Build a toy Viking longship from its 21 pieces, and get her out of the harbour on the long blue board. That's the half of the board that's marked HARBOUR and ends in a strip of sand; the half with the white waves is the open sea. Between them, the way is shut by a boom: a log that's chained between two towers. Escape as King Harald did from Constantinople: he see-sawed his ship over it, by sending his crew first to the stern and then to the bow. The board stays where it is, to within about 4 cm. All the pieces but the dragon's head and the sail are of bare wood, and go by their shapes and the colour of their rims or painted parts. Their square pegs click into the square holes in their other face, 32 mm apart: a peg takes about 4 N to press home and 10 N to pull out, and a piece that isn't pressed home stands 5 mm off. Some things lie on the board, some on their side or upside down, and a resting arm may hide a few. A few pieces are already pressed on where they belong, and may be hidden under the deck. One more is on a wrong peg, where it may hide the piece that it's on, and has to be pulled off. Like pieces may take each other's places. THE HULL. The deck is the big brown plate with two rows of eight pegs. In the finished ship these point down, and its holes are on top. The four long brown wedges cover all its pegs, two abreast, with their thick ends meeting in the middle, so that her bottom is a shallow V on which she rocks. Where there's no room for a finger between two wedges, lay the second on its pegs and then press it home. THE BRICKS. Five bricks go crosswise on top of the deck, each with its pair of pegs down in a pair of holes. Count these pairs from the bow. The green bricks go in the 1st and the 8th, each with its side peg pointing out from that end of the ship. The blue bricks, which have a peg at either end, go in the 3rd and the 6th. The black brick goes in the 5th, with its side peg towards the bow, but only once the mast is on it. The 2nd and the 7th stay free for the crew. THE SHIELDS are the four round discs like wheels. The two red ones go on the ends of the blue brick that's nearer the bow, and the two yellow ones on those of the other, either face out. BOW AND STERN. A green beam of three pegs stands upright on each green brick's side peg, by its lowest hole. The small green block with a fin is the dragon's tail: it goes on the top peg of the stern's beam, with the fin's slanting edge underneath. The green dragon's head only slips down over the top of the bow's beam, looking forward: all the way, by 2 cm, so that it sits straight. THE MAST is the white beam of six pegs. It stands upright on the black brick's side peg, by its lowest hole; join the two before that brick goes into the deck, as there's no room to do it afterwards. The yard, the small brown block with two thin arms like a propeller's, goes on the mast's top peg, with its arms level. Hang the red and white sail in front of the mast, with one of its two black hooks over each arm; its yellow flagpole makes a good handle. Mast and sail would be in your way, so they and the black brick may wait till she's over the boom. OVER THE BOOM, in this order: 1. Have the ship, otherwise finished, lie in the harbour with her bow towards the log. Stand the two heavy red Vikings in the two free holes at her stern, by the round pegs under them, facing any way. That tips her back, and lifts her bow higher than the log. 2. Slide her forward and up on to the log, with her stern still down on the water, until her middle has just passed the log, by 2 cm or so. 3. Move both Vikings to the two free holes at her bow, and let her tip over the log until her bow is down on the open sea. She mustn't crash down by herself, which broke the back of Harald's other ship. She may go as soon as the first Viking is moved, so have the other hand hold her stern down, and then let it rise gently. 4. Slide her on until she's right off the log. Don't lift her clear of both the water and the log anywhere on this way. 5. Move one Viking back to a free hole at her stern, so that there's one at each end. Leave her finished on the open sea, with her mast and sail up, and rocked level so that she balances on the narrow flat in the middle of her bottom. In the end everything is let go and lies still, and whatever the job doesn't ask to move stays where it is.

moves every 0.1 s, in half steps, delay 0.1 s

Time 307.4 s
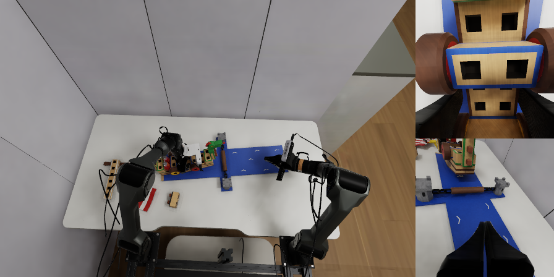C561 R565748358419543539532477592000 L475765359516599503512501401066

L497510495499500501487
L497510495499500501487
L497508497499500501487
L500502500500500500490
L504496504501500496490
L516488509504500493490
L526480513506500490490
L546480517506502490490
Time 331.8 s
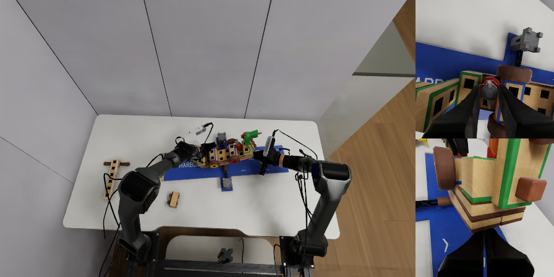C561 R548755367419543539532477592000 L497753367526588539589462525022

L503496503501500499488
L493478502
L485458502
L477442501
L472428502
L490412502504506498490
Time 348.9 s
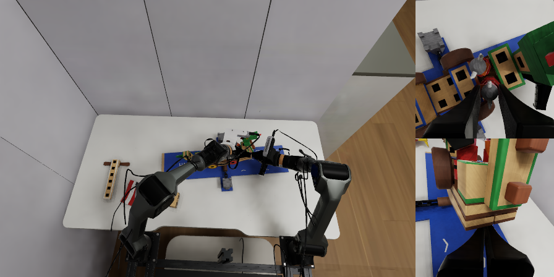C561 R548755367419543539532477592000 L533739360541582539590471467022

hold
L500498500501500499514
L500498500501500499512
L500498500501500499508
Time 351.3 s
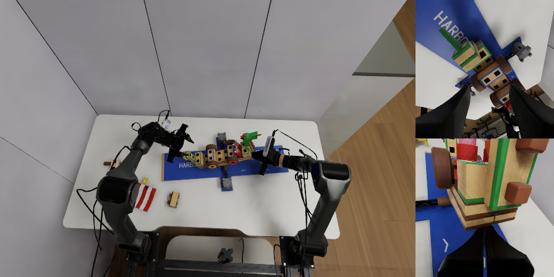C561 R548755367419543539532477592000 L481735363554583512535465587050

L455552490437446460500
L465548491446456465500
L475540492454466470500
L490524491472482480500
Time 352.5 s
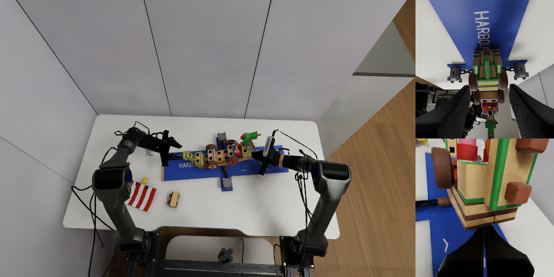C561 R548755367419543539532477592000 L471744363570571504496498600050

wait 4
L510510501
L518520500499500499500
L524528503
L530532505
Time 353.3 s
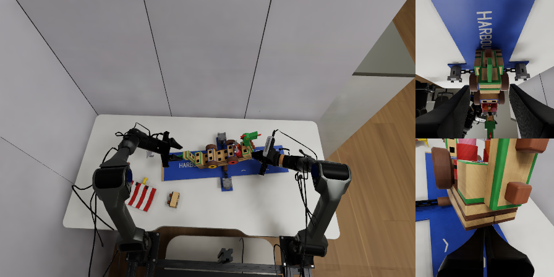C561 R548755367419543539532477592000 L472746362571570503495500600050

L532530507
L530528505
L520518505
L512510505
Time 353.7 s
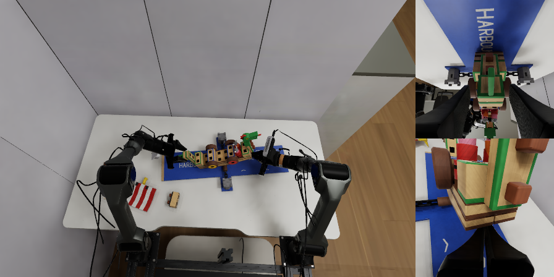C561 R548755367419543539532477592000 L477750362572570503495501600050

L504504504501500501473
L504502504501502501473
L504502504503502503485
L504500504503502503493
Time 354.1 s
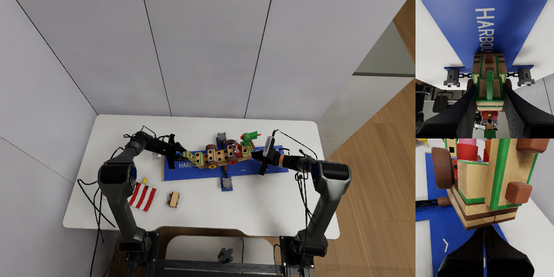C561 R548755367419543539532477592000 L477751362572570503495501600031

L504500504501500501493
L503500503501500501493
R526494489 L503500503
R550486477 L503500503
R576464496508514491540 L510504501501500499490
R589450515514526481540 L517508496501500493490
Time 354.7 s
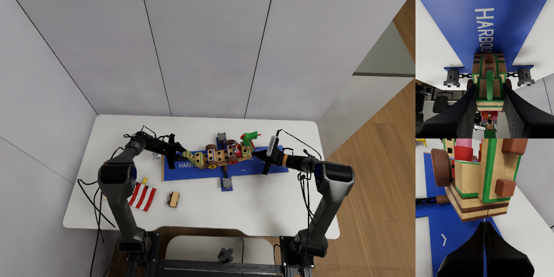C561 R554753367419542542534475591006 L477751363571570503495501600031

R593424548521544473528 L524504494501500496504
R599406572526560467508 L531502493499498499500
R605388569525570469500 L535492491496498504500
R611378556523574475500 L538480491496498507490
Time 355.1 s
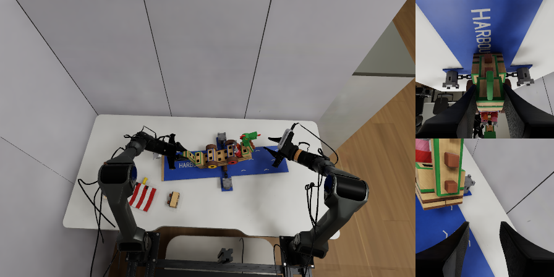C561 R569737375439545565549456575039 L478752363571570505495498600031

R609374525520574483500 L541472491495498509490
R609374504518574489500 L541468493496500507504
R607376473514574499500 L544468493495500506500
R606380450510574506500 L542468492
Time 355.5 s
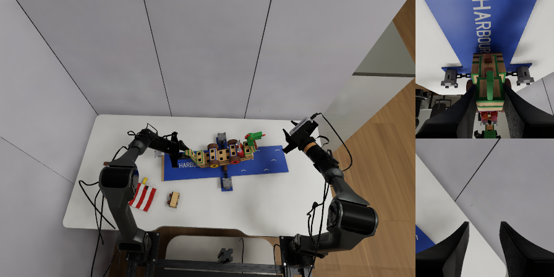C561 R587713380477537590569441542039 L480748363566575505494498600030

R597392418505572518500 L542468492496500502500
R589404394503568527500 L541466491496500502500
R570430364498562538500 L541466491
R553448347494558548500 L539464492494500500500
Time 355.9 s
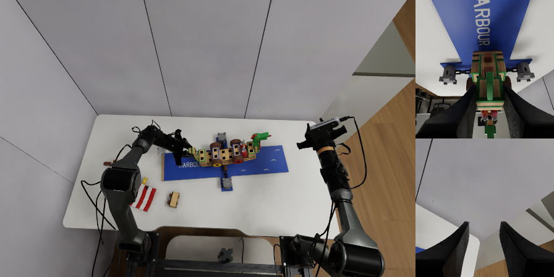C561 R603690367512529595583445506039 L484744364563578505494498600031

R523484333489544557500 L539466492496500502490
R497508326484530563500 L539466492
R463532334481514563500 L536470492496500502504
R440548342478500561500 L536470492
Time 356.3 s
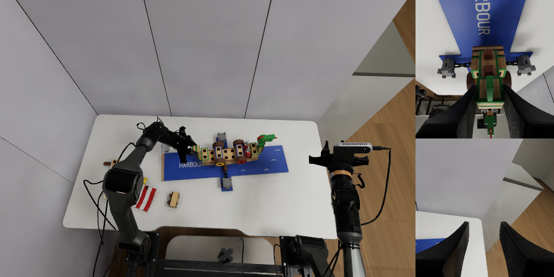C561 R607682339525535590595474483039 L489739364561579505494499600031

R438550378480494546500 L534472492496502502490
R445546408484490536500 L529478491496502504490
R466536451487492521500 L525484493496502504490
R483528480491496510500 L521486492498500506504
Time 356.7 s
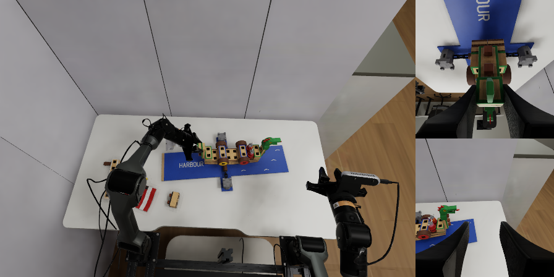C561 R598685319513544589599499486039 L495734364560580505494499600031

R494520495492498503500 L518488492496502507500
R499516499493500502500 L517490493496502507490
R499516499494500500500 L514492494496502510490
R499514499 L511494494495502512490
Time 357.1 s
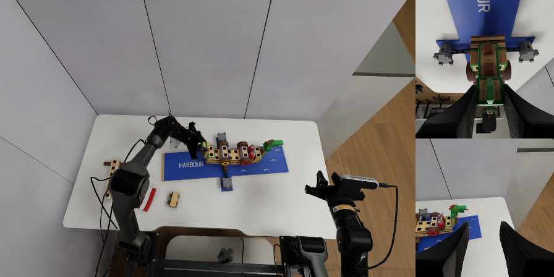C561 R597687317511546588599501487039 L499731364557582505493499600031

R497512500 L515500495495502509504
R500508500 L521506495495502506500
R500506500 L529520494497502497490
L537530495499502489490
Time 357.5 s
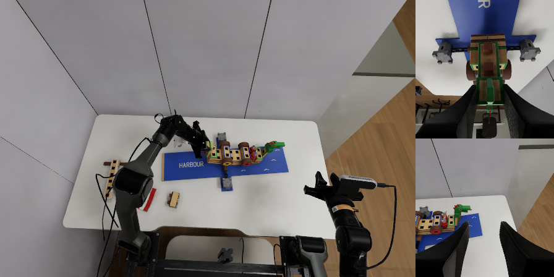C561 R597688317511547587599502487039 L503731364554584504494499600031

L544534496498502485490
L552536496498502482490
L558528495498502485490
L559522497498500487504
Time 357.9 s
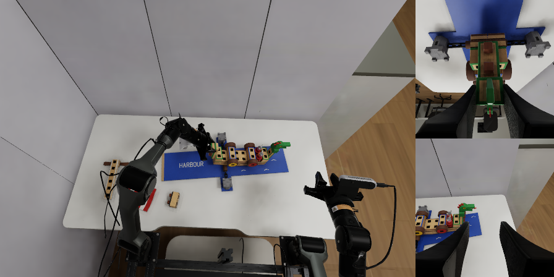C561 R597688317511548587599501487039 L509736365559581504495499600031

L562512496498500490500
L565506496498500493490
L569504497
L572504497
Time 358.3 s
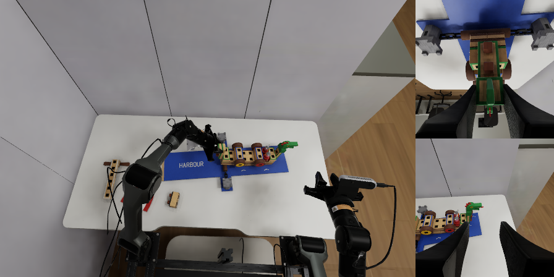C561 R597688317511548587599501487039 L517738365562578504495499600031

L571504496
L568502496
L561500495
L555500495
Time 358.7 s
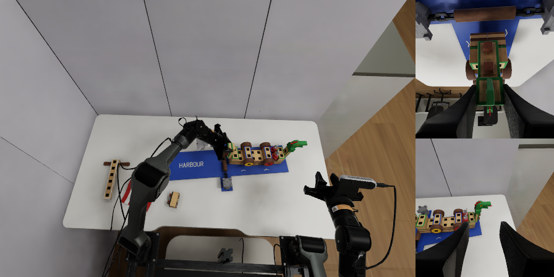C561 R597688317511548587599501487039 L527738366563578504495499600031

L544498496497500497490
L534498495
L522498493
L517498493
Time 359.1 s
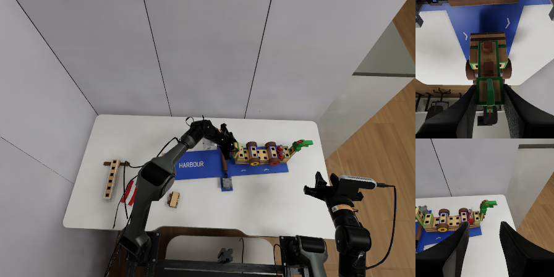C561 R597688317511548587599501487039 L533738366563578504494499600031

L511498494
L511498494
L509498492499500499504
L509498492499500499490
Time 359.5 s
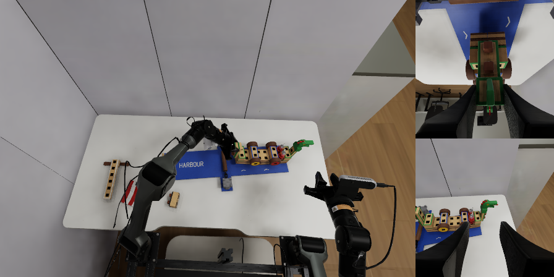C561 R597688317511548587599501487039 L533738366563578504494500600031

L508500494499500499493
L507498495499500499493
L505500494501502499493
L504500496
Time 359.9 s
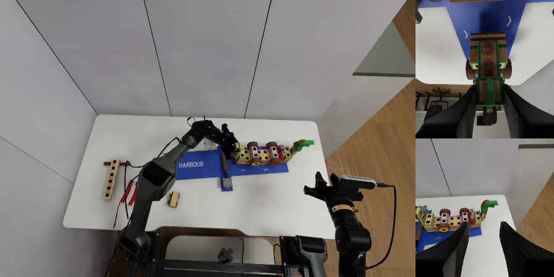C561 R597688317511548587599501487039 L534738366563578504494500600031

L504500496
L503500497
hold
hold
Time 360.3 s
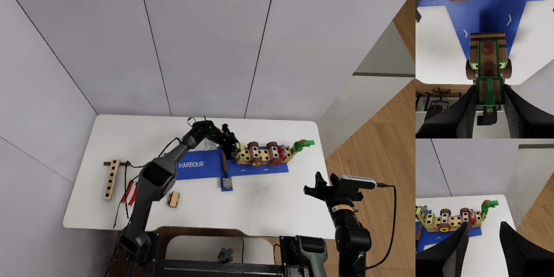C561 R597688317511548587599501487039 L535738366563577504494499600031

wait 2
L497500500
L496500502499498501490
L496500502499498501519
L496500502499498501520
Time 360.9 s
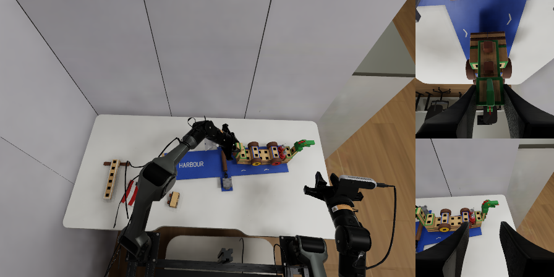C561 R597688317511548587599501487039 L535738366564577504494499600034

L493500502499498501512
L482502514
L481502515
L482502514
L486502509
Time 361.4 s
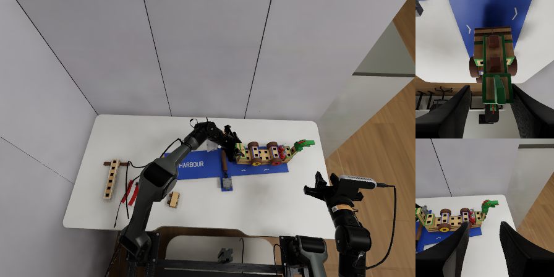C561 R597688317511548587599501487039 L537737364564577503495500600049

R499512528492500506507 L476484506
R499526555482502511507 L465466501
R496552595471504517500 L457450497
R491566621466508523500 L456440495
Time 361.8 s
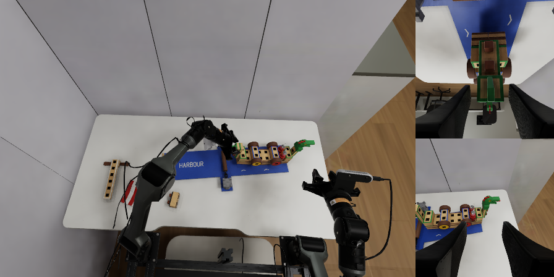C561 R597693322509556583599503487046 L533736366563577504494500600049

R486584627464510522500 L471456496
R485598626463510521500 L486478495
R480612613466512518500 L494490498
R476622605467512516500 L497494497
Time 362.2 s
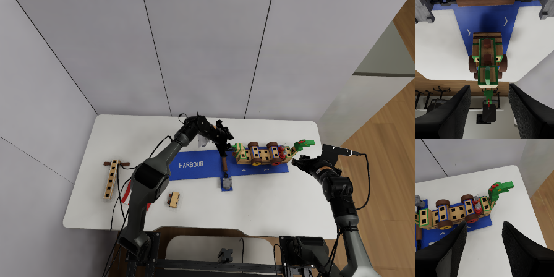C561 R595711342505576565597512479046 L528730366563577504493500600049

R473628588468512515500 L498494496
R475624577471510512500 L500492497
R481604561481506507500 L500494497
R487584550489504503500 L500494500
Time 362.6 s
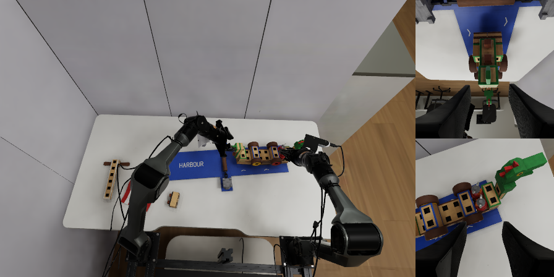C561 R591735355501589546594514469046 L528729366563577504493500600049

R492542536
R494512524
R497494516
R498490514
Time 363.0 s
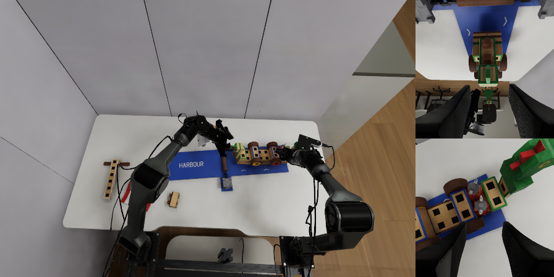C561 R590745359501591542593515467046 L528729366563577504493500600049

R498490511
R498490511
R498492509
R499496504
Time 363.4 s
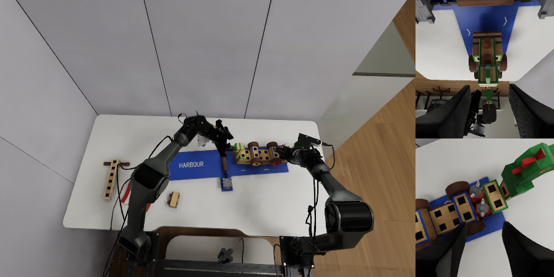C561 R590744360501590543594514468046 L528729366563577504493500600049

hold
hold
hold
R498514511500504500500
R498530523500506500500
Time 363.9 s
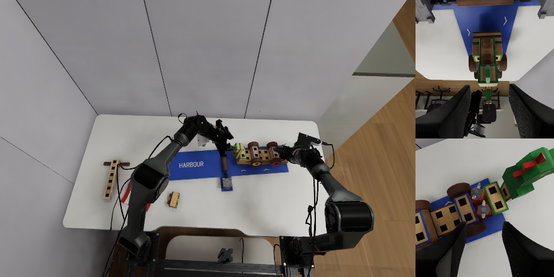C561 R590744360501590544594514468046 L528729366563577504493500600049

R499540528501508501500
R499542528501506501500
R500540527
R500538524
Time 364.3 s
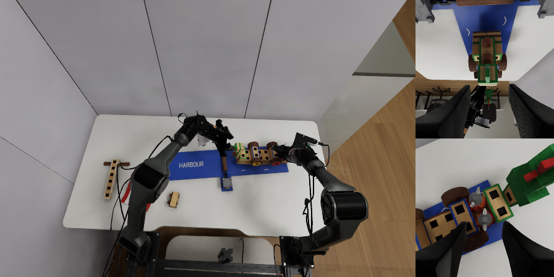C561 R589751364503590543592515464046 L528729366563577505493500600049

R502524515
R502510507
R503500503501502499463
R503498503501502499463
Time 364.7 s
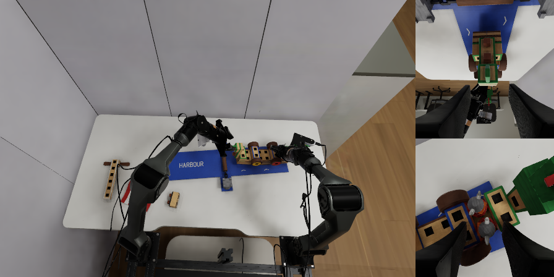C561 R589755367503590544592515464039 L528729366563577505493500600049

R503500500500502500478
R500500500500500500489
R500500500500500500489
R500500500500500500489
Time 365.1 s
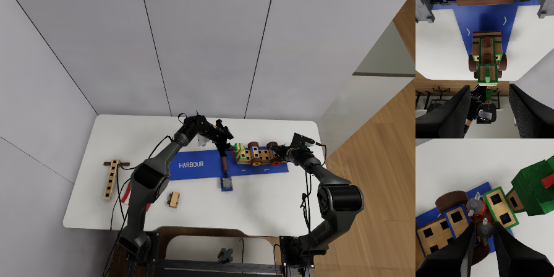C561 R590755367503590544592514463022 L528729366563577505493500600049

R503482500 L483486501509506502500
R507462501 L466470502519510503500
R510446501 L435444501536518508500
R510432501 L411428501549522511500
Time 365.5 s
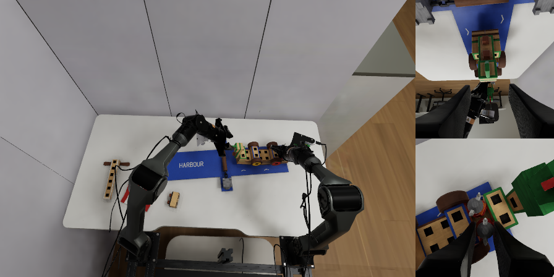C561 R590753367503590543593513465022 L526725366563577507497493600049

R504424501504500501490 L394424496555526517500
R499420501504498501490 L389424492558528519500
R451430501506482502490 L406442491551524518500
R404442503507468501490 L424458492541518517500
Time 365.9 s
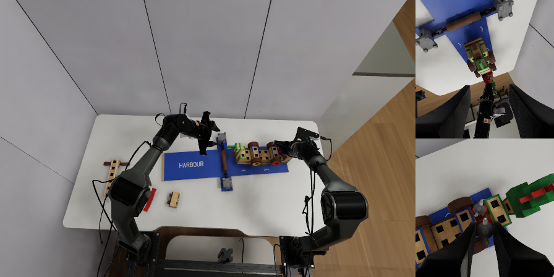C561 R590743367503590543593513466022 L509710364560578521513465593049

R364454497507458501490 L454482497525510511500
R348456490509454502490 L477498501513504506500
R352460480509454502490 L492506503
R360462474510456504490 L496508504
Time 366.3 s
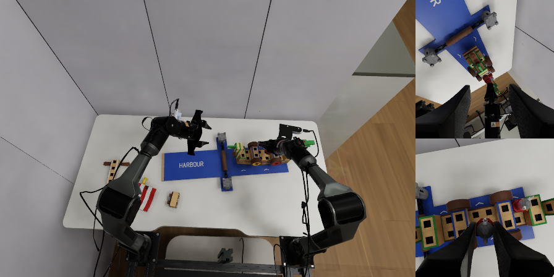C561 R568738367492589545598514489022 L502705363557577528521454586049

R401488479509470502490 L498506506
R437512487506484502490 L498506506
R471512496506494502490 L497506503
R491510498 L499504501
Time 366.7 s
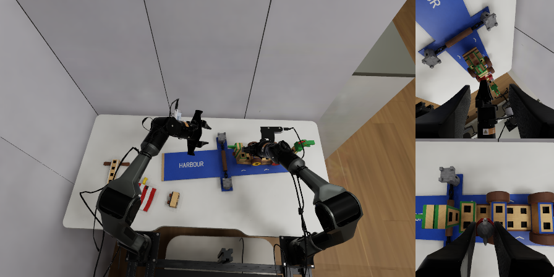C561 R552737364483587546599515507022 L502706363557577528521453586049

hold
hold
hold
hold
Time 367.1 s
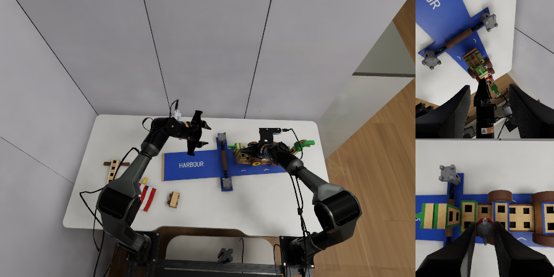C561 R551738364483587546599515507022 L502707363556577529521453586049

hold
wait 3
R500498500
R500500500
R500502500
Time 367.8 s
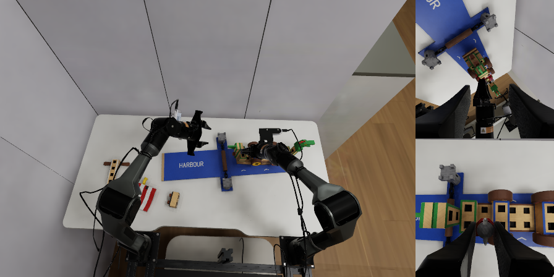C561 R551738364483587546599515507022 L502707363556577529521453586049

R500502500500500503490
R499502501
R499504501502500504490
R501506501
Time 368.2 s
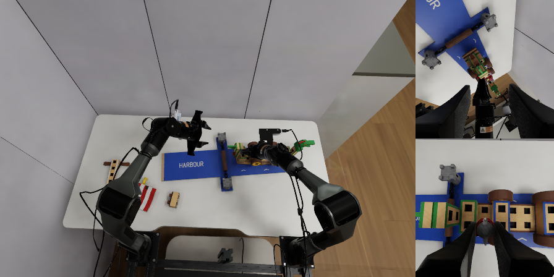C561 R551739364483587547598516508022 L502706363556577529521453586049

R501508501
R501508501
R500510503
R500514500
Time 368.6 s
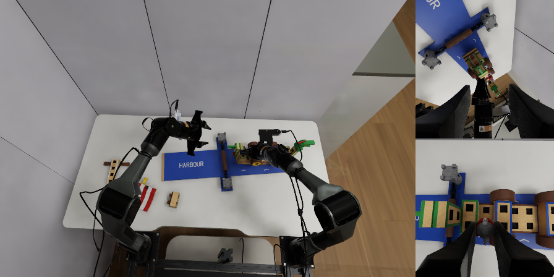C561 R551740364481586547598517509022 L502706363556577529521453586049

R501518501
R501518501
R501514501
R504510501
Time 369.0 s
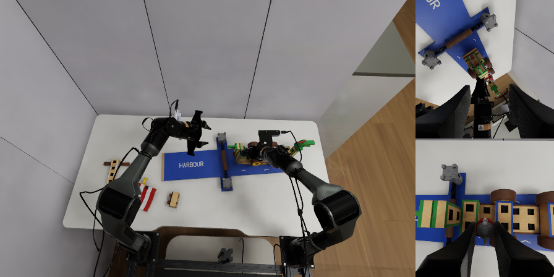C561 R550740364481586548598517509022 L502706363556577529521453586049

R504510501
R504510501
R504510501
R503510500
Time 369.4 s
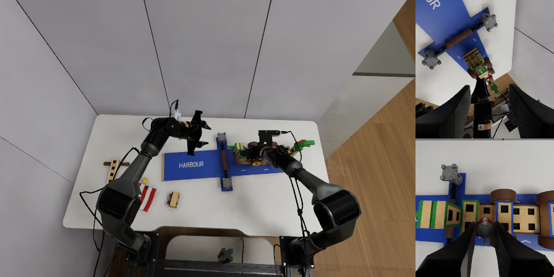C561 R550741364481586548598517508022 L502706363556577529521453586049

R501508501
R500504500
hold
hold
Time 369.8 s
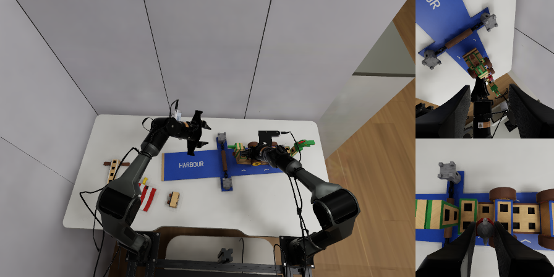C561 R551742364481586547598517508022 L502706363556577529521453586049

hold
R500504500
R499510501
R499516501
R497520500
R497518500
R500514500
